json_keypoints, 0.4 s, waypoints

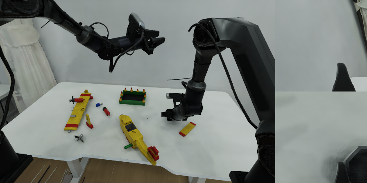R 384 -175 30, 63 12 -77, 15 -99 -2, 46. L 423 -77 398, 47 -87 11, -80 -48 -37, 40. Camera -175 -57 511, 85 9 -52, 11 -99 0
{"right": {"points": [308.7, -188.9, 121.7, 379.3, -142.5, 30.3, 389.5, -207.3, 28.8]}, "left": {"points": [366.4, 27.8, 385.4, 399.2, -91.6, 387.0, 447.3, -62.7, 409.6]}}

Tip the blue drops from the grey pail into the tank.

{"right": {"points": [311.1, -188.5, 108.9, 389.6, -161.2, 21.8, 393.5, -180.9, 21.4]}, "left": {"points": [366.4, 27.5, 385.6, 399.2, -91.8, 387.1, 447.4, -62.9, 409.8]}}
